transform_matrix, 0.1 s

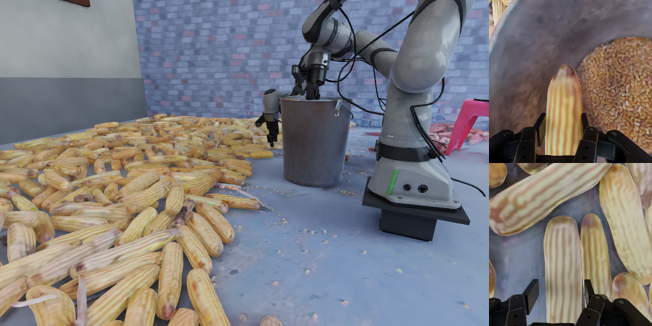R 669 -417 34, 3 -33 -94, -3 -95 33, 60. L 320 88 306, 1 33 -94, 0 -94 -33, 46. Camera 55 1175 429, 44 -85 -30, -89 -46 0
right matrix: 0.999 -0.027 0.029 0.669 -0.016 -0.945 -0.327 -0.417 0.037 0.326 -0.945 0.034; gripper: 0.060
left matrix: 1.000 0.004 0.008 0.320 0.001 -0.945 0.328 0.088 0.009 -0.328 -0.944 0.306; gripper: 0.046

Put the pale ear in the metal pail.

right matrix: 0.999 -0.018 0.045 0.680 -0.003 -0.947 -0.322 -0.420 0.049 0.321 -0.946 0.022
left matrix: 0.999 0.011 0.031 0.318 -0.001 -0.939 0.344 0.091 0.033 -0.344 -0.939 0.255; gripper: 0.006
